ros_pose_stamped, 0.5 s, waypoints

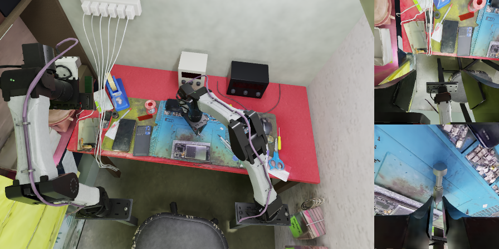R 345 -52 24, 7 6 -100, 59 -81 0, 15. L 275 348 313, 50 -2 -87, 0 -100 2, 87. Camera -115 -6 919, 48 0 -88, 3 -100 1
right_pose: {position: {x: 0.3450, y: -0.0518, z: 0.0238}, orientation: {x: -0.950, y: -0.309, z: -0.043, w: 0.016}}
right_gripper: {position: 0.0155}
left_pose: {position: {x: 0.2748, y: 0.3481, z: 0.3131}, orientation: {x: 0.966, y: 0.004, z: 0.259, w: 0.011}}
left_gripper: {position: 0.0870}

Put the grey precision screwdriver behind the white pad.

right_pose: {position: {x: 0.3468, y: -0.0492, z: 0.0167}, orientation: {x: -0.953, y: -0.299, z: -0.047, w: 0.014}}
right_gripper: {position: 0.0000}
left_pose: {position: {x: 0.2747, y: 0.3480, z: 0.3132}, orientation: {x: 0.966, y: 0.004, z: 0.259, w: 0.011}}
